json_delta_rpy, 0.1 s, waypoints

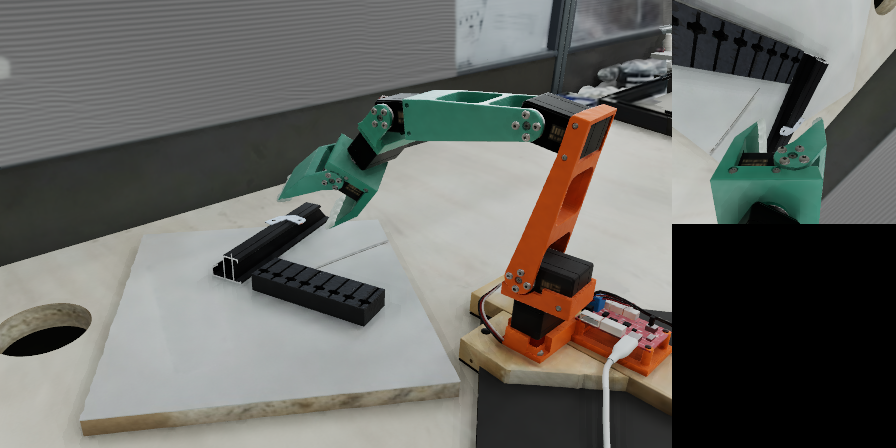R 192 -100 84, 54 -35 -77, 84 14 53, 39. Camera 53 400 298, 22 -88 -42, -97 -23 -1

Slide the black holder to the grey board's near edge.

{"arm": {"position": {"x": -0.1, "y": 5.3, "z": -2.2}, "rotation": {"roll": -0.3, "pitch": 2.9, "yaw": 2.7}, "grip": 0.49}}
